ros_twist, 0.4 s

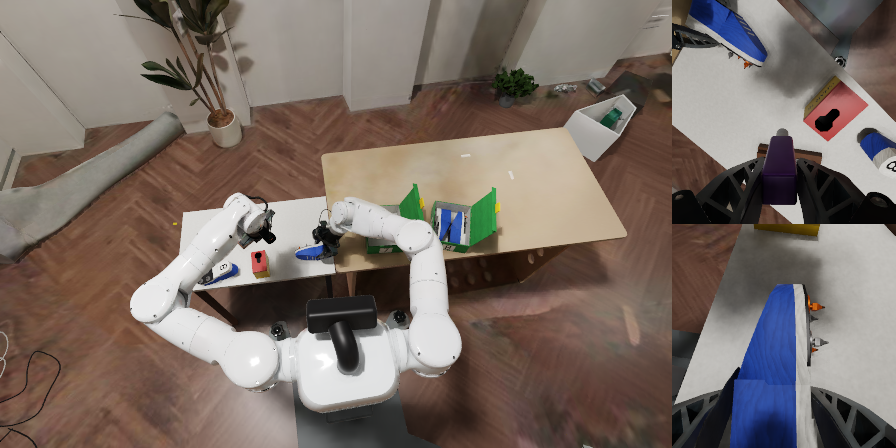R 458 65 34, -12 47 -87, 97 23 0, 50. L 458 241 211, 22 0 -98, -69 71 -15, 20. Camera -127 11 1316, 48 -2 -88, -8 -100 -2

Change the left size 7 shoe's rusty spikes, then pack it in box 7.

right_twist: {linear: {x: -0.002, y: -0.001, z: 0.081}, angular: {x: 0.00, y: 0.00, z: 0.00}}
right_gripper: {position: 0.008}
left_twist: {linear: {x: 0.000, y: 0.000, z: 0.000}, angular: {x: 0.00, y: 0.00, z: 0.00}}
left_gripper: {position: 0.000}
